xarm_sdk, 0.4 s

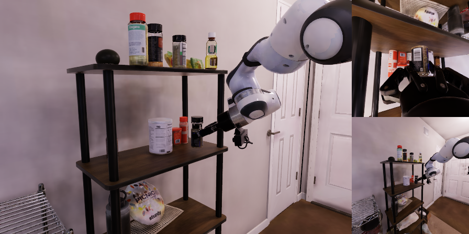R 777 -141 77, 80 37 -47, -43 90 -1, 52. Camera 119 540 293, 75 -64 -15, -65 -76 -1
arm.set_servo_cartesian([777.2, -141.0, 77.1, -178.6, 62.1, -153.4])
arm.set_gripper_position(503)

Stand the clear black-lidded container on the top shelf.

arm.set_servo_cartesian([693.5, -145.0, 153.5, -180.4, 63.0, -154.3])
arm.set_gripper_position(121)
